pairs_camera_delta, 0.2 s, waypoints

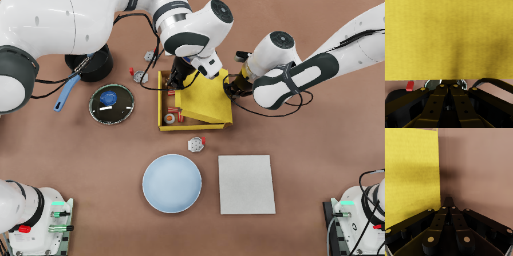R 150 -115 1127, -27 36 89, 96 7 26, 0. L -70 -149 998, -41 37 84, 4 92 -38, 0. Camera 1032, -1 -36 -93

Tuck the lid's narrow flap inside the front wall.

R: position x=-3 y=+0 z=-2 rotation rx=+0.2 ry=-0.6 rz=+0.1 grip=-1 | L: position x=+10 y=-2 z=+9 rotation rx=+1.0 ry=+0.7 rz=+0.2 grip=-1
